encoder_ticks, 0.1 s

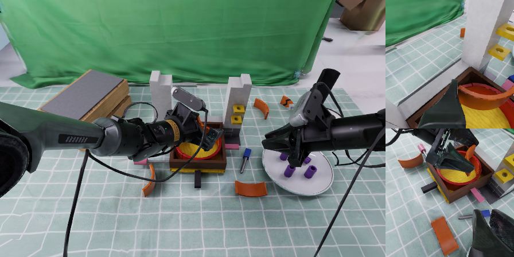R joints -2 92 -47 65 41 -109, 341 -150 134, 39 67 -63, 86 -51 -1, 15. L joints -33 113 -60 31 -25 -22, 423 -15 96, 64 -63 -45, -70 -71 0, 75. Camera 12 29 517, 69 -2 -73, 1 -100 3
2021,3096,1510,2793,2511,813,15,1673,3330,1370,2398,1760,1800,75

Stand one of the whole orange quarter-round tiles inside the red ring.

2021,3096,1510,2793,2511,813,15,1680,3347,1370,2382,1730,1818,33
